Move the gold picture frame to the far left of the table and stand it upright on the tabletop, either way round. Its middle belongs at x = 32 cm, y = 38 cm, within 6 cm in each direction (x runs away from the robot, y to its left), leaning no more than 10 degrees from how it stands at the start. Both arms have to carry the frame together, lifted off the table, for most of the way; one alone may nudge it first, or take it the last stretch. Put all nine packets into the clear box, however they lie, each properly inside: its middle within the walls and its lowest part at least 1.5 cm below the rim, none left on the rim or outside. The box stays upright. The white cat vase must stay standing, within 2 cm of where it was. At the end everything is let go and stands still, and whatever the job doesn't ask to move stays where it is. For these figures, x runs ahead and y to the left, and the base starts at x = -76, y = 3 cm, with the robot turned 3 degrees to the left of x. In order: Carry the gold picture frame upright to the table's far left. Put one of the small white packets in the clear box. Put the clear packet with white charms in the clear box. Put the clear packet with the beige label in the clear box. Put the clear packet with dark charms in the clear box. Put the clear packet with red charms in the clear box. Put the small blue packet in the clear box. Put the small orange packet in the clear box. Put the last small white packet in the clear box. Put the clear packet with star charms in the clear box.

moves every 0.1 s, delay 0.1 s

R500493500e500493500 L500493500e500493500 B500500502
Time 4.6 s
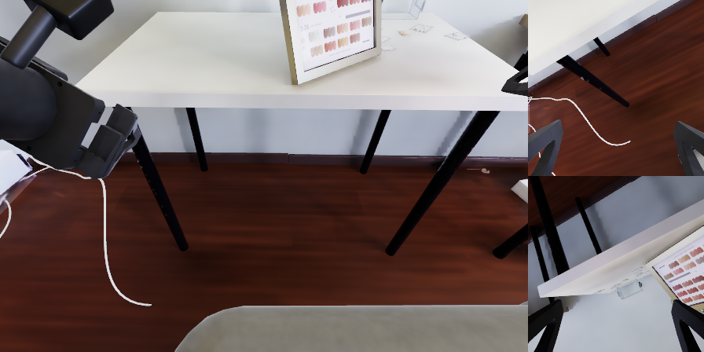C545 R578541320499564577413461530089e613566226 L453544319501564577586538466090e426516205

R499485499e500486500 L498485501e500486500
R499481500e499482500 L497485500e499483500
R498485500e497483500 L497490499e498482500
R498485500e494483498 L497488499e497480501
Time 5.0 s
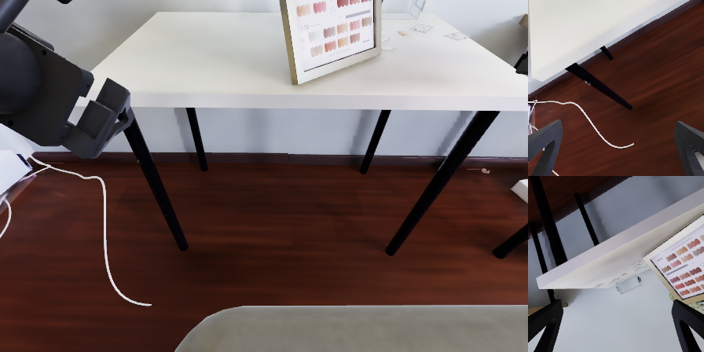C545 R578536320499563578413461530089e615561226 L453538319501564577586539466090e427511205

R498486499e494486498 L498487500e496483501
R499482499e494485499 L498478501e496481501
R500480499e495484499 L496479502e497480501
R500477499e495480499 L496476502e497476501
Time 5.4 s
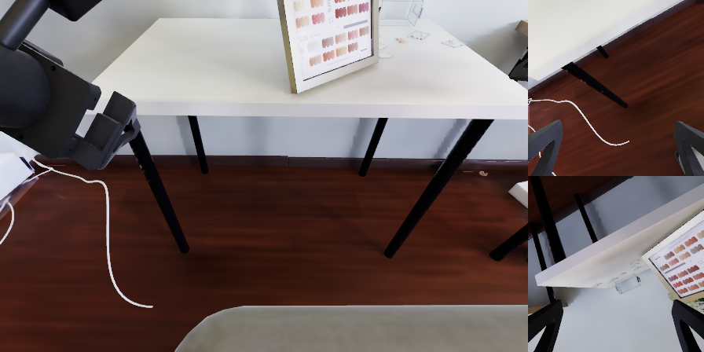C545 R575537318499564577413462530089e612562224 L451539315502565576586538466090e425512202

R499484500e495486499 L495484501e497483501
R498486500e494486499 L498487500e496483501
R499481499e494484499 L497478502e497480501
R499486499e494487498 L498489500e496484501
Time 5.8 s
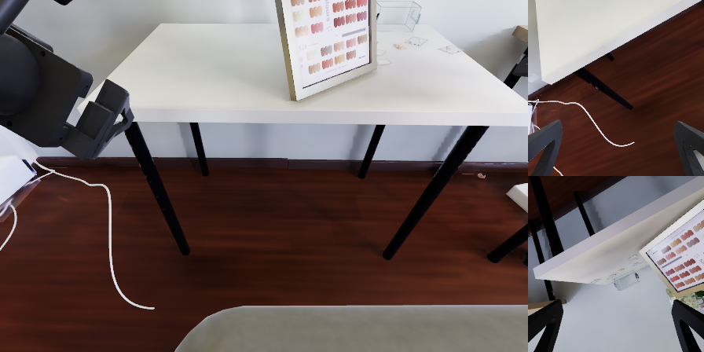C545 R579534317498563577413461530089e616559224 L453535315500563578586540468090e428509201

R499485499e493485497 L498488499e496482501
R499488499e493490498 L497486501e496486501
R499484499e494486498 L497482501e496482501
R499481499e494484499 L497479502e496479502
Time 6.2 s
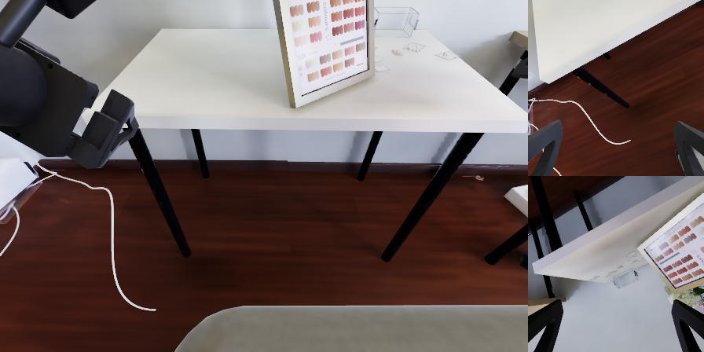C546 R580536318498564577412462530089e618561225 L456540314501565576587537467090e431512201

R499484499e494487499 L497482502e496483502
R499483500e494486498 L496484501e496483502
R499491499e493491497 L499496499e496488501
R499486499e493486498 L498482501e496482501
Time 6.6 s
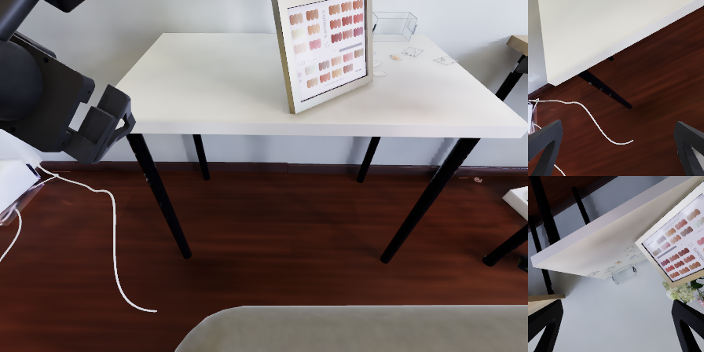C546 R581532316499563578413462530089e618558224 L455536314501565576587537467090e430508201

R499483499e494484499 L498478502e496479502
R499483499e494486499 L498482502e496482502
R499482499e494485499 L496484501e496483501
R499491499e493490497 L499496498e496488501
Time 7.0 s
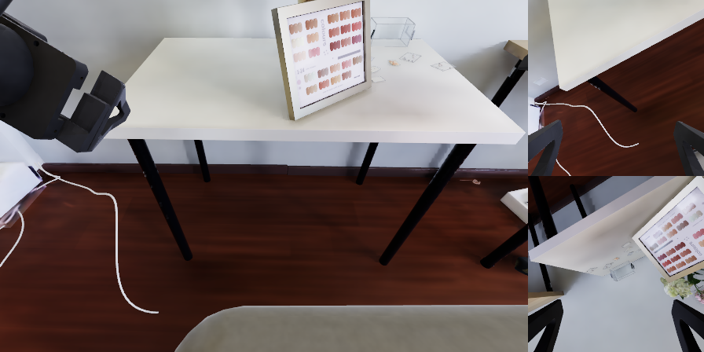C546 R578534314499563578413461530089e614560221 L452536313501564577586539467090e427509200

R499486500e493486497 L498483501e496482501
R499482500e494483498 L498478502e496479501
R499485499e494487499 L498482502e496482502
R499483499e493486498 L496484501e496483501
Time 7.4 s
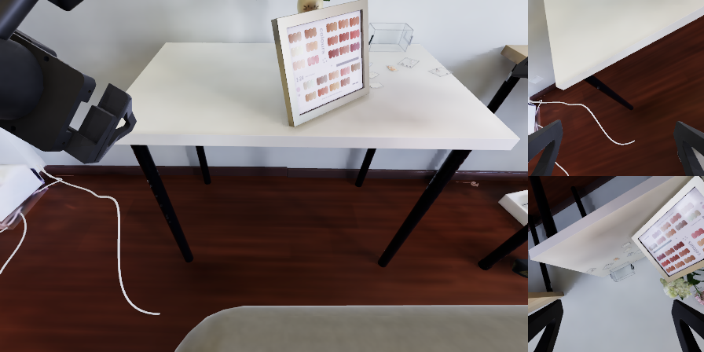C547 R579534313499564577413461531089e615560220 L453536313502564577585539466090e427510200

R499490499e492490496 L500495499e495488501
R499485499e493485497 L498482501e495482501
R499489499e493490497 L498484502e496486501
R499484499e493486498 L497483501e496482501
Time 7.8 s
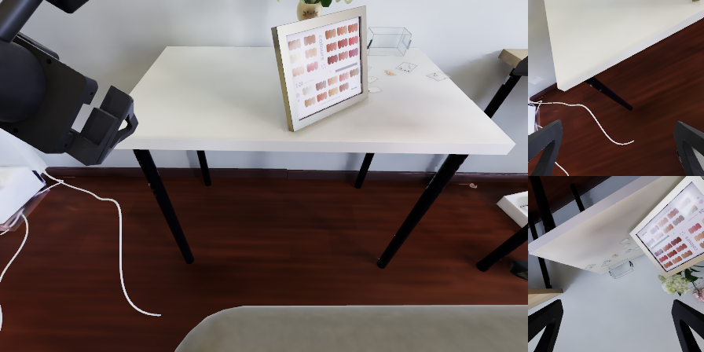C546 R579534315499564577413462530089e616559222 L454538313502565576586537466090e428510200

R499481499e494484499 L496479502e496479501
R499484499e494487499 L497482502e496482502
R499483499e494486498 L496484502e496483501
R498491500e493490497 L500496499e496488501
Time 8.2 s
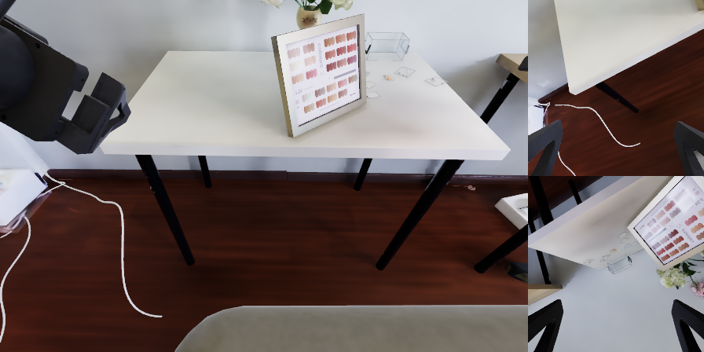C546 R578530315499563578413461530089e614555222 L452534314501565576586538466090e426505200

R499486499e494486498 L498482501e496483501
R498482499e494484499 L497477502e496479501
R499484499e494487499 L497482502e496482502
R499482500e494485498 L496484501e496483501
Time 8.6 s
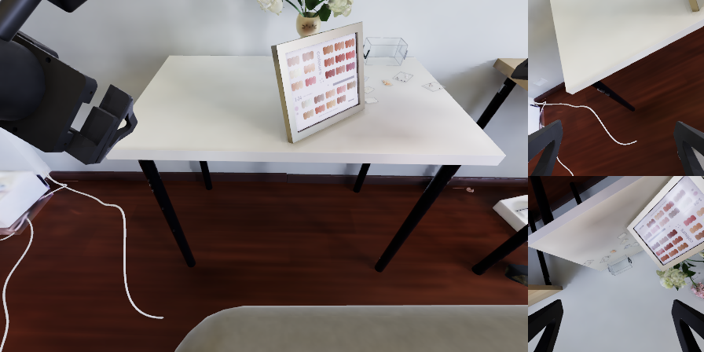C546 R579530314499563578413461530089e615556221 L453531314500563578585540467090e428506200

R499491500e493490497 L499496498e495488501
R499486499e493486497 L498481501e496482501
R498482499e493484498 L498478502e496479502
R498484499e494487499 L498483502e496482502
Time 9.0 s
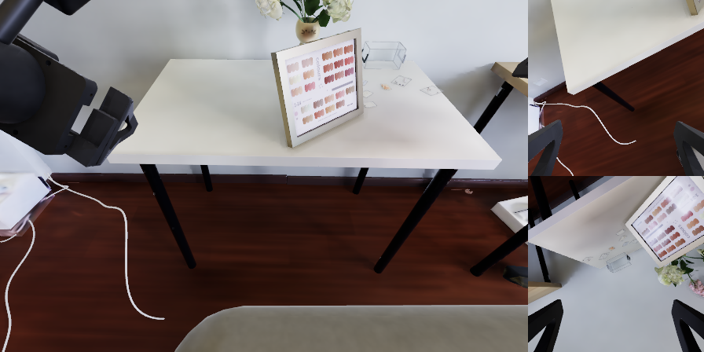C546 R579535317499564577413462531089e615560224 L454537316502564577586538466090e428511203

R499482499e494485498 L496484501e496482501
R499490499e493490496 L499495499e495488501
R499485499e493485497 L498484500e495482501
R499490499e493490497 L499486501e496486501
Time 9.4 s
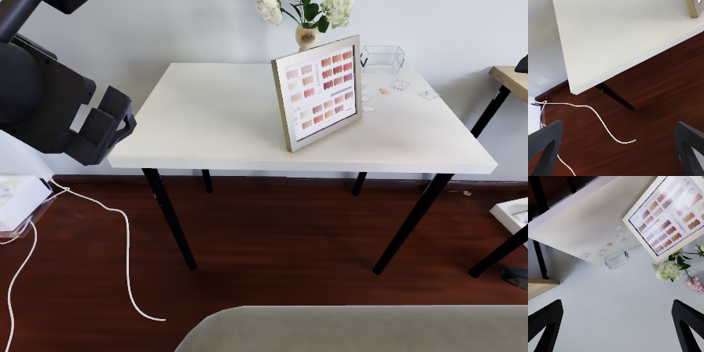C546 R578535315499564577413462530089e615560222 L453538313502565576586537466090e427510200

R499485499e493486498 L497483502e496481502
R499481499e494484499 L496479502e496479502
R498483499e495486499 L496481502e496483502
R499483500e494486499 L496483502e496483501
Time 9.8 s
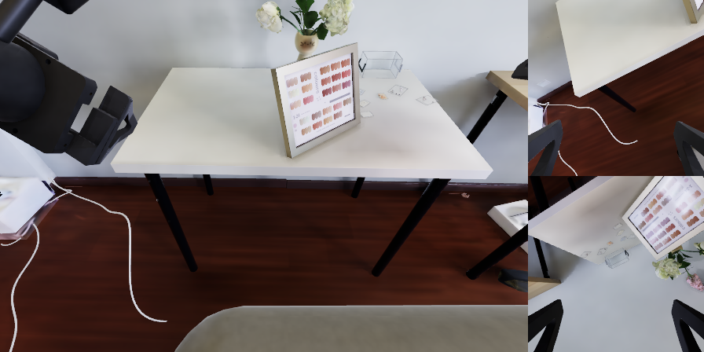C546 R582536317498563577413461529089e620561224 L456538314500564577586539468090e433511200

R498491500e493490497 L499496499e496488501
R499486499e493486498 L498482501e496482501
R499482499e494484499 L498478501e496479501
R499484499e494487499 L498482502e496482502
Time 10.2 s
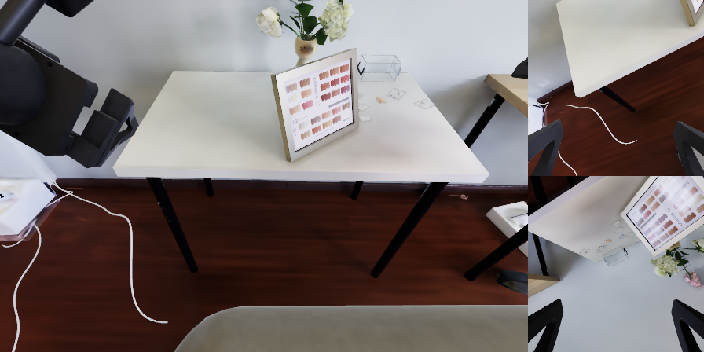C546 R580534316500564577413462532089e616558223 L456537315503565576586537465090e428509203

R499480499e495484499 L496478503e497481502
R499481499e495483499 L497478502e497480501
R498479500e495481500 L496480501e497478501
R497485500e495486500 L498488500e497483501
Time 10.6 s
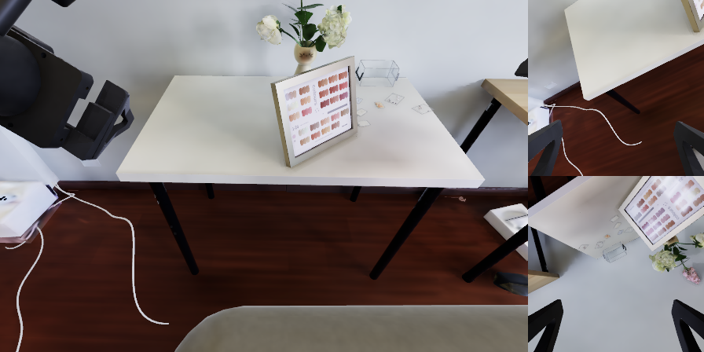C546 R576534318499564577413462531089e613559225 L451537317501565576586538466090e425509204

R499480499e495484499 L498478502e497481501
R500480499e495483498 L497478502e497480501
R499479500e494481499 L497482500e497478501
R498486500e494486499 L498488500e496483501
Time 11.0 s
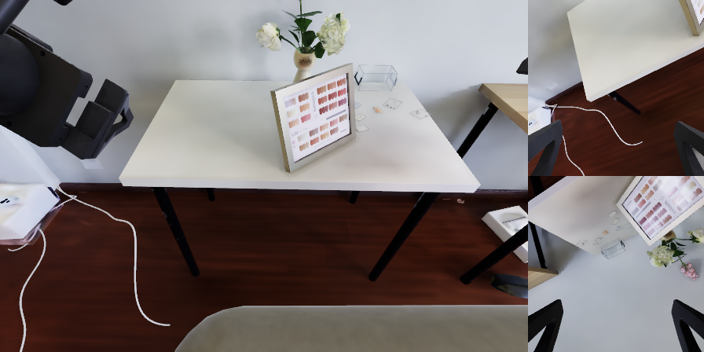C546 R577533318499564577413462530089e614558225 L453537315502566575587536466090e427508202

R498482499e494485499 L498477502e496481501
R499480499e495483498 L497478502e497479501
R499485500e494488498 L496488501e497484501
R499485500e494486499 L499489499e496483501
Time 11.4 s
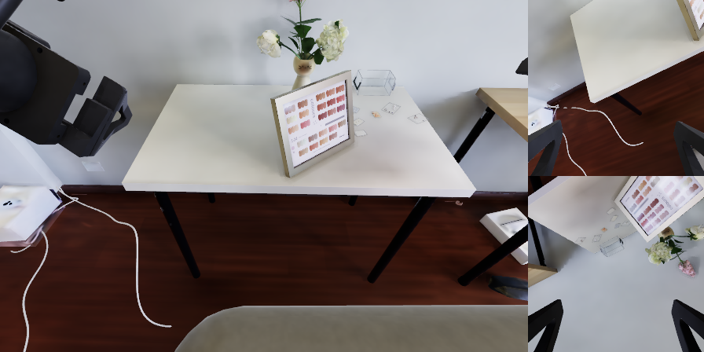C545 R579535316500563577413462531089e614561222 L453538316501564577586539466090e427511202

R499482499e494484499 L498480501e496480501
R499483499e494487499 L499482501e496482501
R499483499e494487498 L496485501e496484501
R498490499e494490498 L498490500e496487501
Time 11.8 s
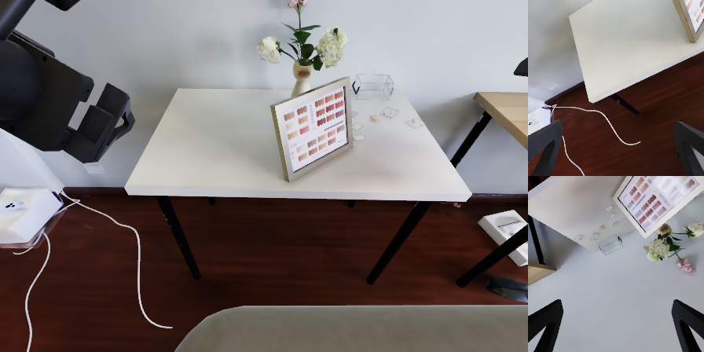C546 R578536315498564576413462530089e615560222 L453539312501566575587536466090e428510199

R499490499e495494499 L497485504503499501500e496491502
R499498500e494499499 L499502500e496495501
R499498500e494500499 L498498500e496496501
R499497500e494500499 L498497501e496496501
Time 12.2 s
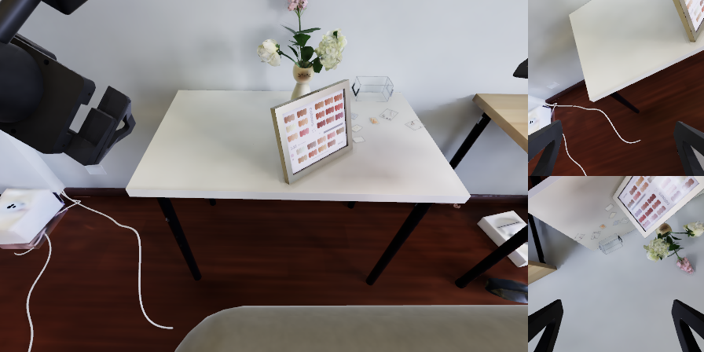C546 R578535315499564577413462530089e615560222 L452538313501565576587538467090e428511199

R499497500e494500499 L497497501e496496501
R499497500e494500499 L498496501e496495501
R499498500e494500499 L499497501e496495501
R499498500e494500499 L498497501e496496501
Re494500499 L499498500
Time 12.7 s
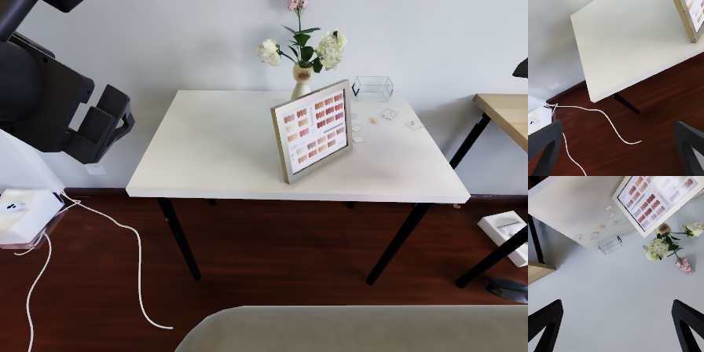C546 R578535315499563577413462530089e615560222 L452538313500564577587538468090e428511199

Re494500499
Re494500499 Le496495502
Re494500499 Le496495502
R500498500e494500499 Le496495502
R500498500e494500499 Le496496502
R500498500e494500500 Le496496502
R500498500e494500500 Le496495502
Re494500500 Le496495502
Re494500499 Le496495502
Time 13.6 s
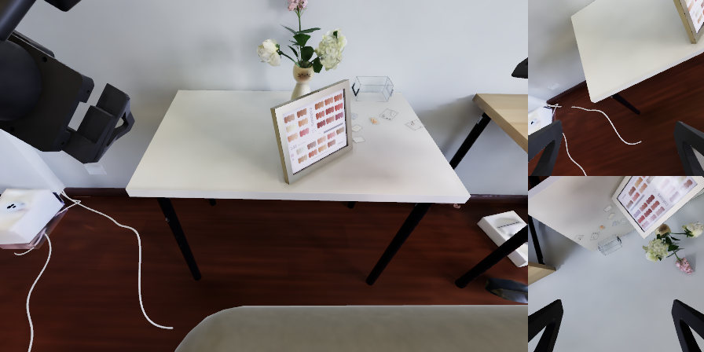C546 R578535315498564577413462530089e615560222 L452538313500564577587538468090e428511199

Re500499500
R501498501500500501500e501499502
R502498503499500502500e501499504
R502497506499500504500e502499506
R503496508499500505500e503499507
R504494509499501506500e503499509
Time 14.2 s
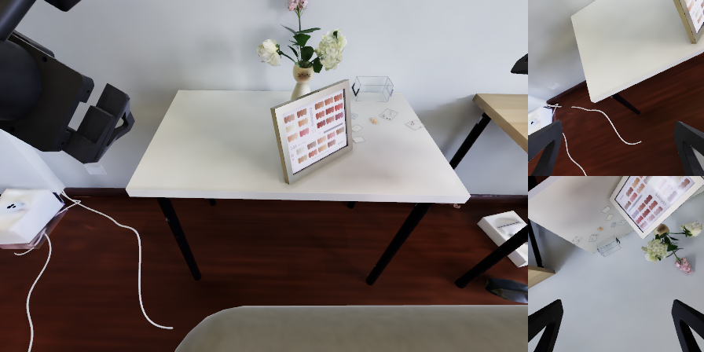C546 R578535317495564576414458530089e616560224 L452538313500564577587538468090e428511199

R504494510499501507500e503499510
R502493511499500508500e504499512
R502492513499499509500e504498513
R502491514498499510500e505497515
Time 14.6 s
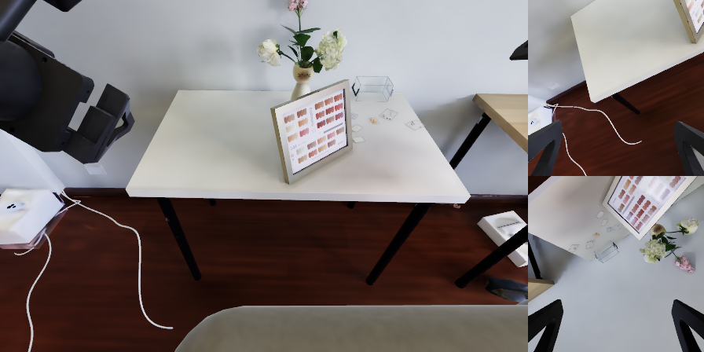C546 R579534321490565575419451532089e617560228 L452538313500564577587538468090e428511199

R502490515498499511500e505497517
R500490516498499511500e505496518
R499488517497499511500e505494519
R499487518497499512500e505493520
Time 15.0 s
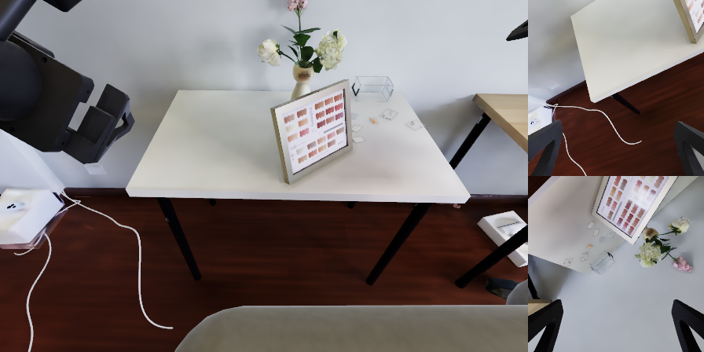C546 R580533328479567572427441534089e619560235 L452538313500564577587538468090e428511199

R497487518496499512500e505492521
R495488518496498511500e505491521
R494487518495497511500e504490522
R492486518494498512500e504488522
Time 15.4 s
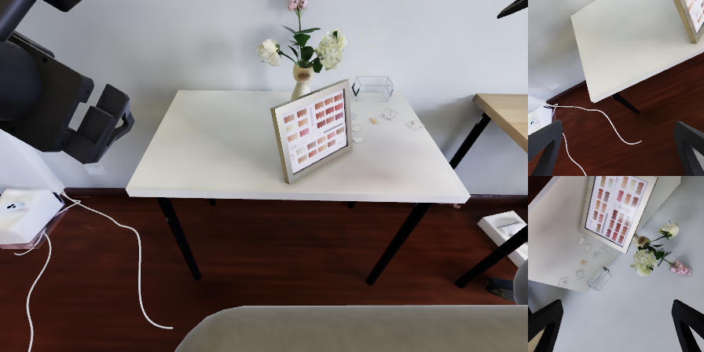C546 R578530337465568565438431538089e621556244 L452538313500564577587538468090e428511199

R490486517494498512500e503487521
R488487516494497510500e503485521
R487488517492497510500e502483521
R484486515492497510500e501482521
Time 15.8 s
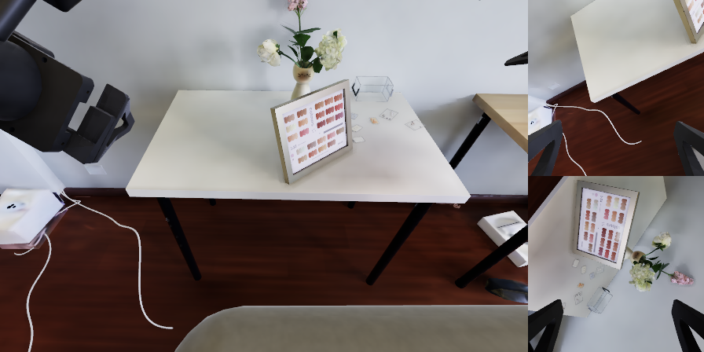C546 R573528344452569555448428545089e622551252 L452538313500564577587538468090e428511199

R482486513492497509500e501481519
R481488511491497508500e500479518
R480490511490497507500e499478517
R479490509490497506500e498477516
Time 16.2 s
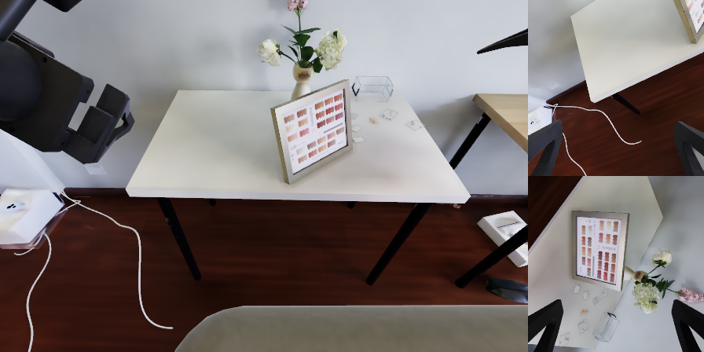C546 R567527349444570544454429553089e622545259 L452538313500564577587538468090e428511199

R478491506490498505500e498476514
R477492503490498504500e497476512
R477495501489498503500e496476510
R478497500489499502500e496475509
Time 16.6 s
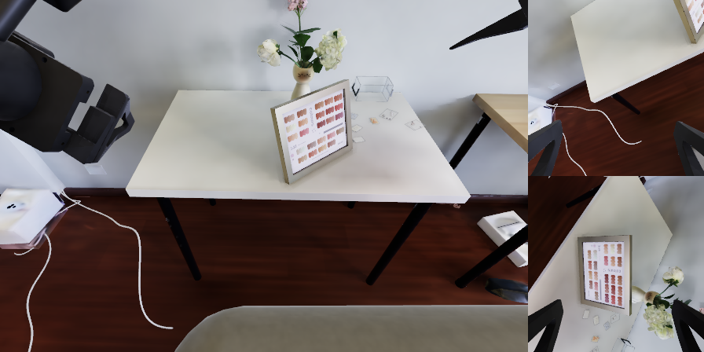C546 R558527351438573530456437564089e621537264 L452538313500564577587538468090e428511199

R479498498489499501500e495475507
R479500495489499501500e495475505
R480502493489500500500e494475504
R482503492489500499500e494475502
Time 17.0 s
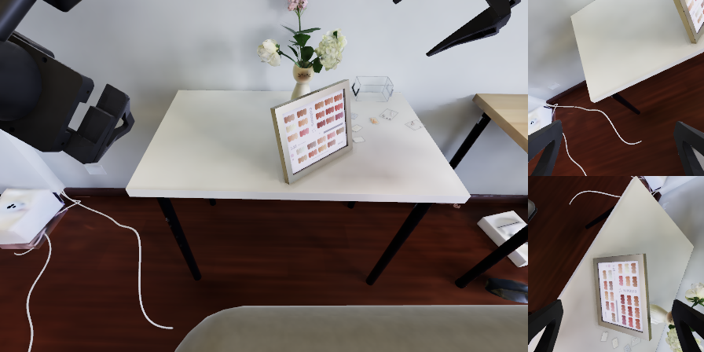C546 R549531350437576514457451575089e619527267 L452538313500564577587538468090e428511199

R485505491489501498500e493476501
R487506490490502497500e493477499
R488507488490502496500e493478498
R491508488490502496500e493479497
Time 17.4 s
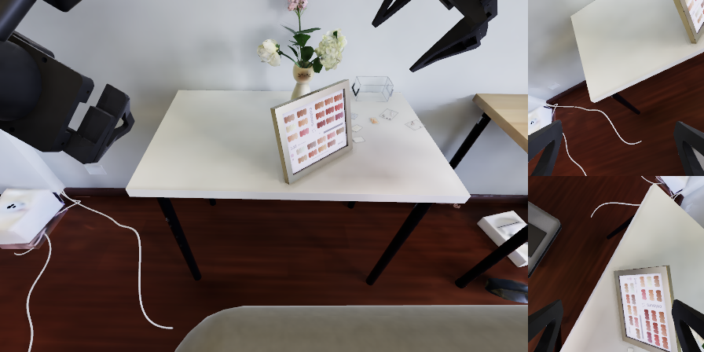C546 R544536346440580503457464583089e617520267 L452538313500564577587538468090e428511199

R494508488491502496500e493480496
R495509487491502496500e494482495
R496509487491503496500e494483495
R497509487492503496500e494484495
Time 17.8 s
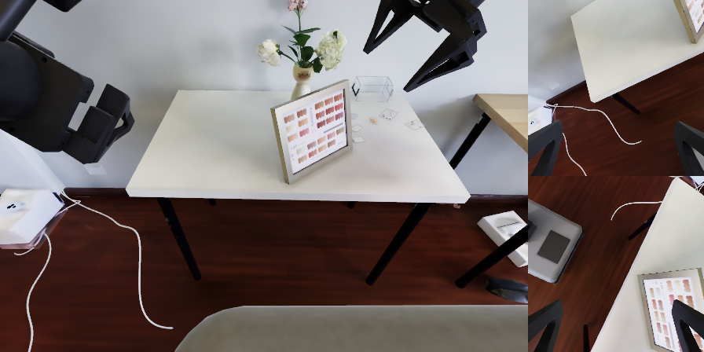C546 R543543340445584493459481589089e614512265 L452538313500564577587538468090e428511199

R499509487493502496500e495486494
R500508489494502496500e495487494
R501507490494503496500e495488494
R501506490495503496500e496490495
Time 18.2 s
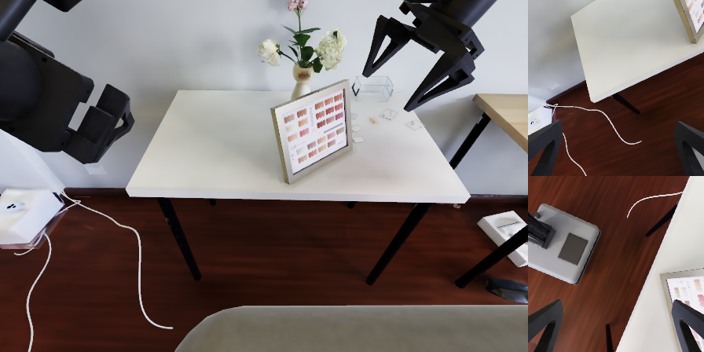C546 R543548336450586486462493592089e612508262 L452538313500564577587538468090e428511199

R501505491496502497500e497492495
R501505492497501498500e497493495
R501504493497501498500e498494496
R502501496e498495497
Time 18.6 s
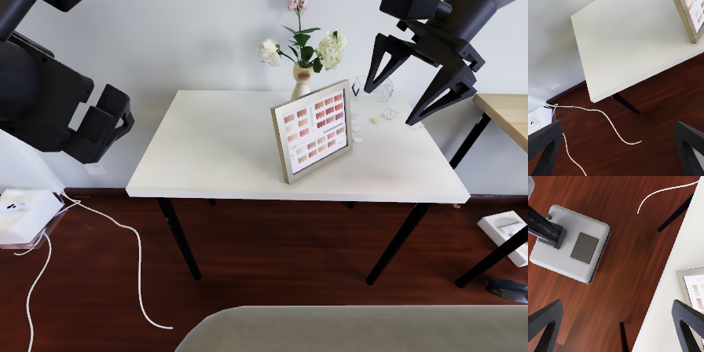C546 R544551332453587483464499593089e611506261 L452538313500564577587538468090e428511199

R501499498499501499500e499496498
Re499497500
R499498500
hold
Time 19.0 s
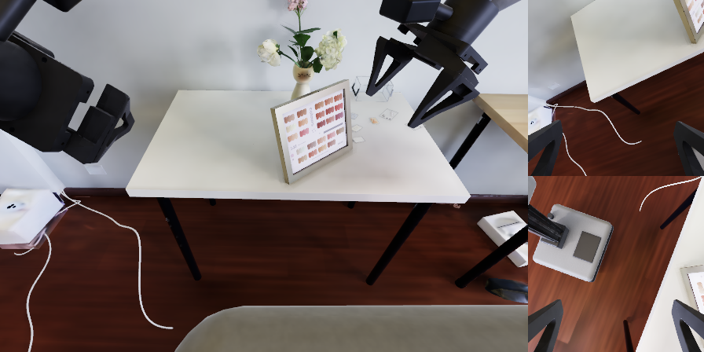C546 R544551332454587483465500594089e611505260 L452538313500564577587538468090e428511200

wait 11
B505499501
B510499502
B515498503
B518497503
B519497503
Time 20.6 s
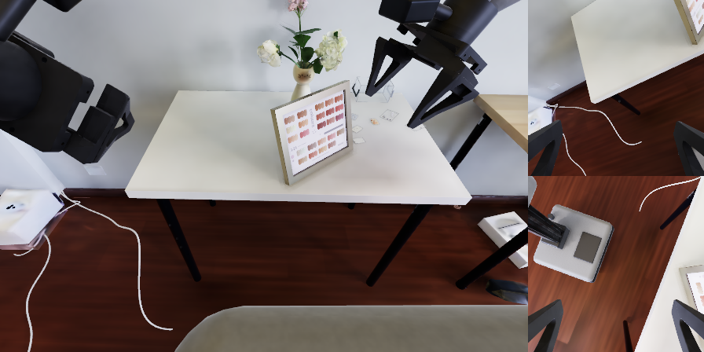C546 R542550333454587483467501594089e608503261 L450536316501564577586538467090e424509203

B519496504
B519497504
B519496504
B519497504
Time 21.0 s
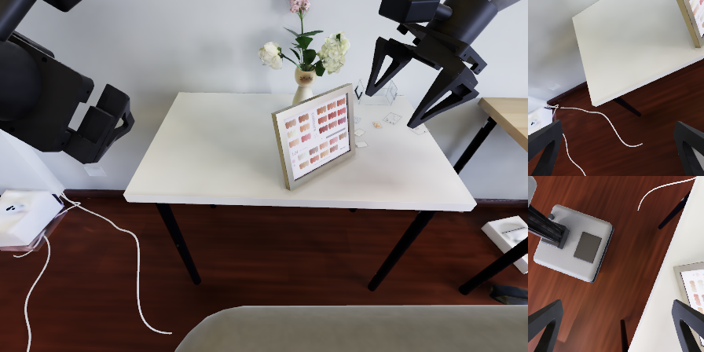C546 R543551334454587482464501593089e611504264 L452537314499564577587538469090e429510200

B519496503
B519497503
B519496503
B519497504
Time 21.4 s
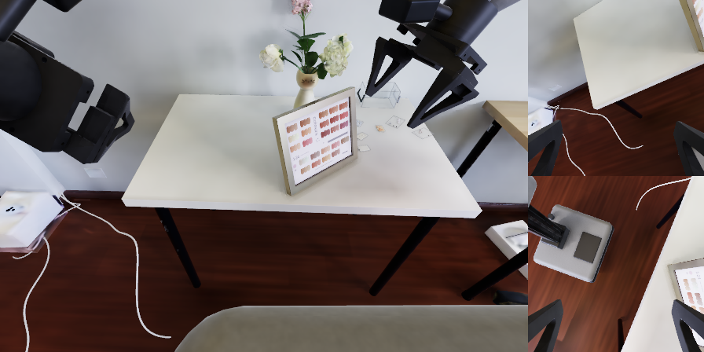C546 R542553330454587483466501594089e609507258 L450540312501564577586538467090e425513199

B519496504
B519497504
B519496504
B519497503
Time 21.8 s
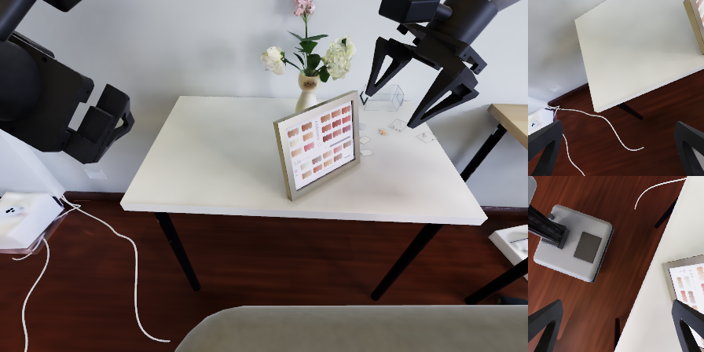C546 R544551334454587483466501594089e610504263 L452537316501564577587538468090e427510203

B519496503
B519497504
B519496504
B519497504
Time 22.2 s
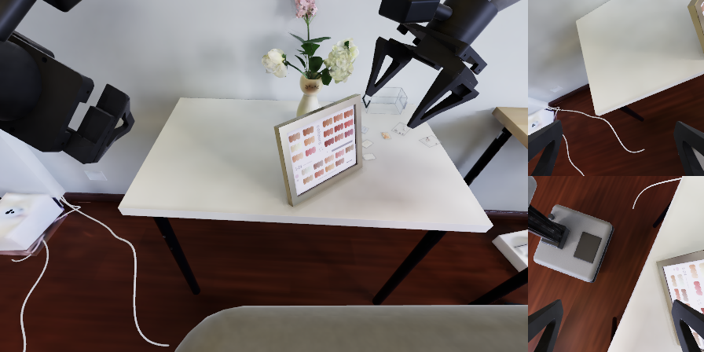C546 R545551334454587483466501594089e611504262 L453537317501564577586538467090e427510203

B519496504
B519497503
B519496503
B519497503
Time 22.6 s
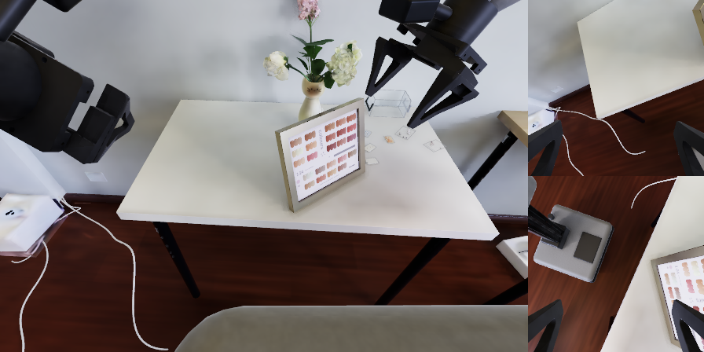C546 R545552333453587483467501595089e610506260 L453539316502564577586538466090e426512203

B519496504
B519497504
B519496504
B519497504
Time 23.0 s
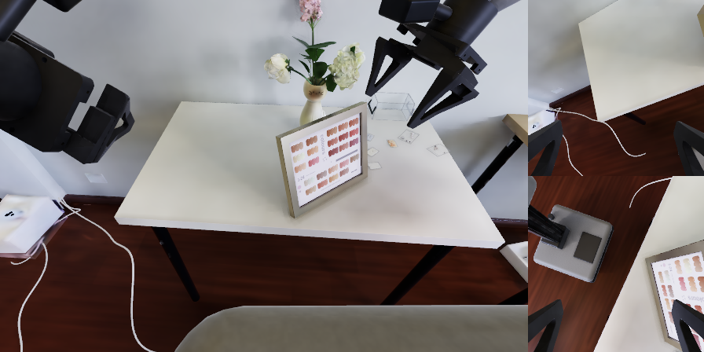C546 R546553336454587483466501594089e612506263 L454539318501564577586538467090e428512204

B519496504
B519496503
B519496503
B519497503
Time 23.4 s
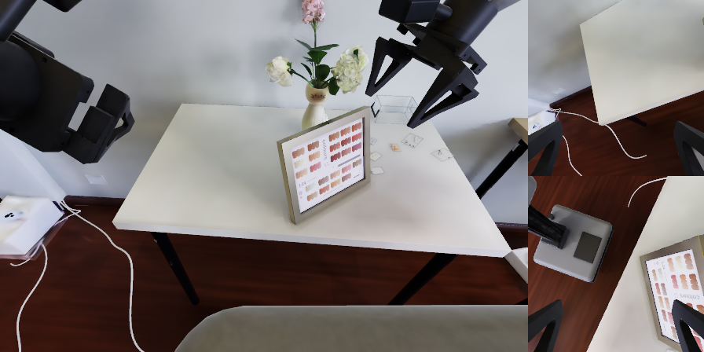C546 R545550333454587483467501594089e611504260 L453537315501564577586538467090e427510202

B519497504
B519497504
B519496504
B519496504
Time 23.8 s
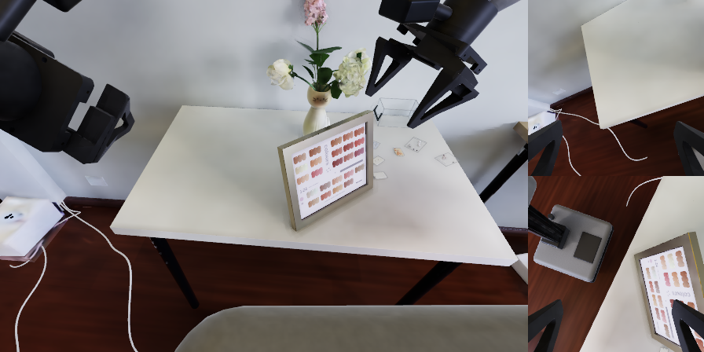C546 R545553338454587483466501594089e612507267 L454540320500564577587538468090e429513206

B519496503
R500498500 B519497503
B519497503
B519497504
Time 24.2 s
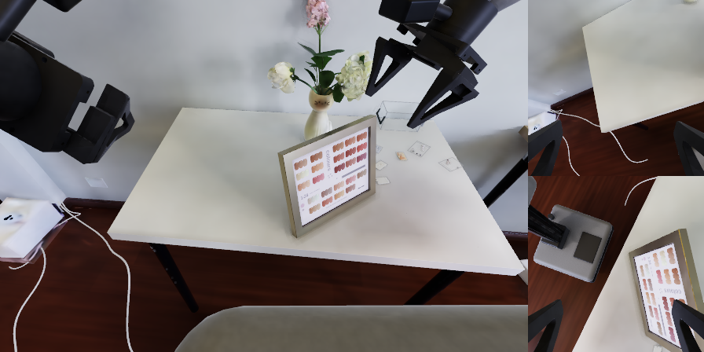C545 R544550334454587483467501594089e611503261 L453536316501564577586538467090e427510203

B519496504
B519496504
B519496504
B519497503
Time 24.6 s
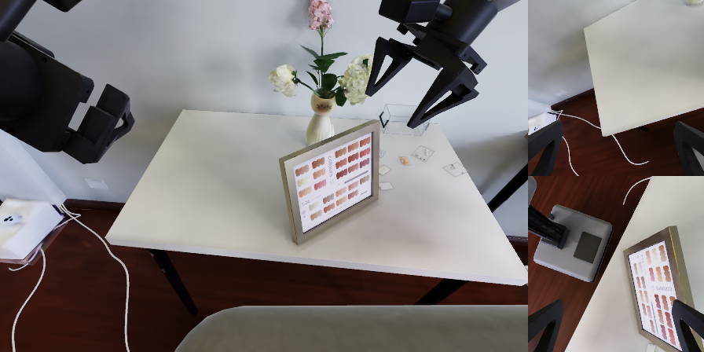C546 R545551335454587483466501594089e612504263 L453537317500564577587538468090e428510203

B519497503
B519497504
B519496504
B519496503
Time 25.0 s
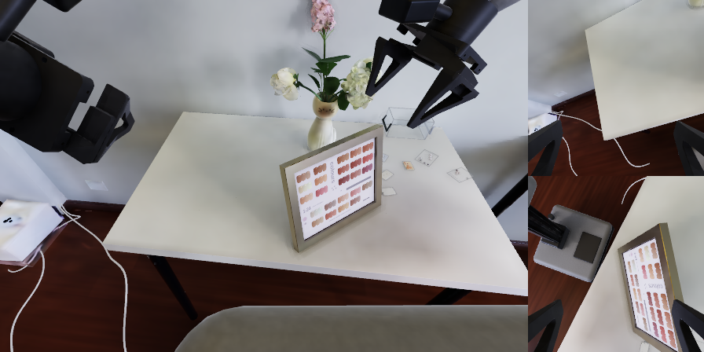C546 R545552335454587482465501594089e613506263 L454539316500564577587538468090e430512202

B519496504
B519496504
B519497503
B519497504
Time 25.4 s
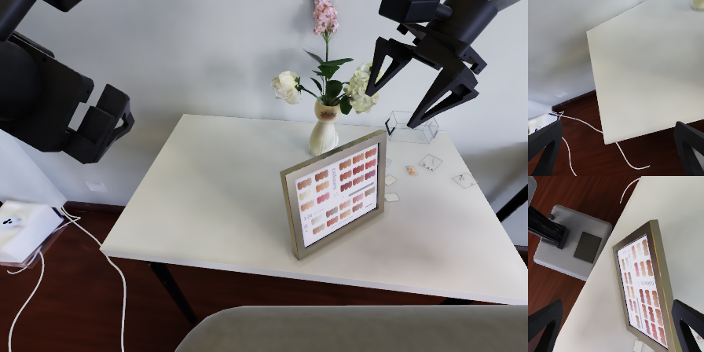C547 R543554332454587483466501594089e609508261 L451541314500564577587538468090e426514200

B519497504
B519496503
B519496503
B519496503
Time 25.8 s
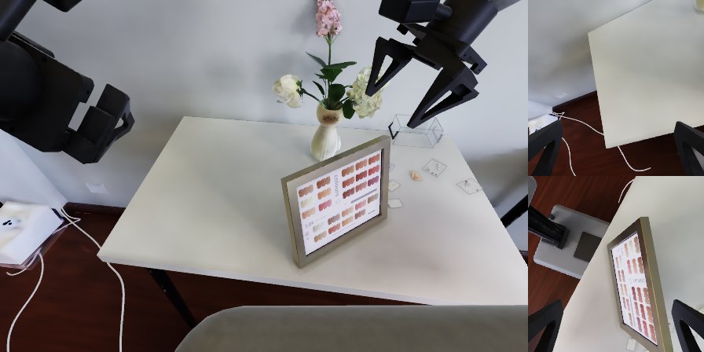C547 R544550339454587483466501594089e611503267 L453536321501564577586538467090e427509207

B519496504
B519497504
B519497504
B519497504
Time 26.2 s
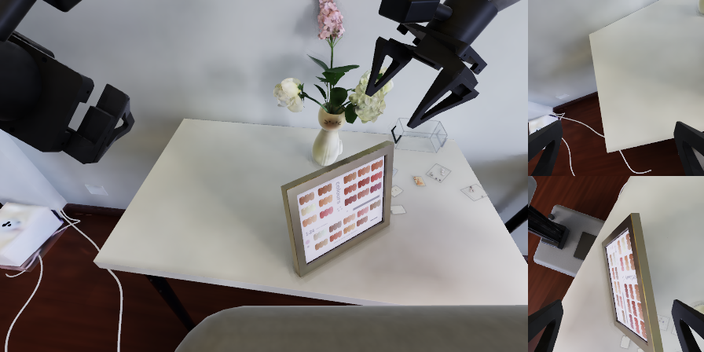C546 R545553335454587482465501594089e612506263 L453539316500564577587538468090e428512202

B519497504
B519496503
B519496503
B519496503
